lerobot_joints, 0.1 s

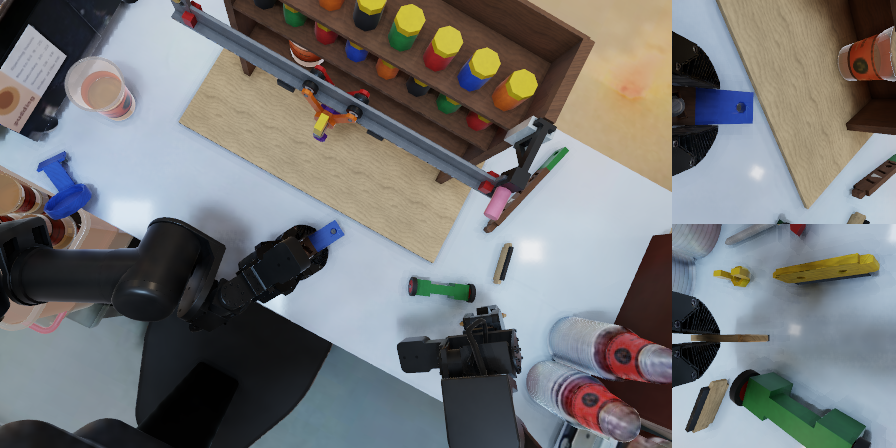R joints -106 -75 146 -128 44 34 63, 378 -412 68, 33 -38 -86, 76 65 0, 6. L joints -14 25 -55 -123 60 50 55, 346 -60 44, 62 -35 -71, -49 -87 0, 34. Camera 303 -47 840, 12 -4 -99, 47 -88 9
{"right_j1.pos": -105.5, "right_j2.pos": -74.6, "right_j3.pos": 146.2, "right_j4.pos": -128.4, "right_j5.pos": 44.3, "right_j6.pos": 34.2, "right_j7.pos": 63.4, "right_grip.pos": 5, "left_j1.pos": -14.4, "left_j2.pos": 25.2, "left_j3.pos": -55.2, "left_j4.pos": -123.2, "left_j5.pos": 59.9, "left_j6.pos": 50.3, "left_j7.pos": 55.2, "left_grip.pos": 32}

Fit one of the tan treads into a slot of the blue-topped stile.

{"right_j1.pos": -108.0, "right_j2.pos": -76.8, "right_j3.pos": 146.1, "right_j4.pos": -129.8, "right_j5.pos": 45.1, "right_j6.pos": 31.9, "right_j7.pos": 65.5, "right_grip.pos": 0, "left_j1.pos": -14.3, "left_j2.pos": 25.2, "left_j3.pos": -55.9, "left_j4.pos": -122.1, "left_j5.pos": 58.5, "left_j6.pos": 49.1, "left_j7.pos": 54.1, "left_grip.pos": 0}
